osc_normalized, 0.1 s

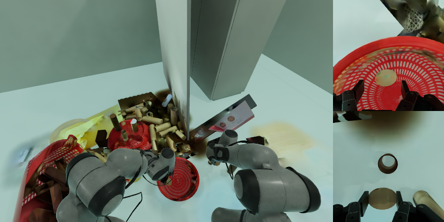R 413 -346 119, -1 0 -100, 39 -92 0, 50. L 318 15 79, 0 2 -100, 90 -44 -1, 66. Camera -78 8 1180, 69 1 -73, 0 -100 -1

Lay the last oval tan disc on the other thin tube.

[0.003, -0.013, -0.008, 0.000, 0.000, 0.000, 0.79, -0.011, -0.006, -0.012, 0.000, 0.000, 0.000, -0.49]
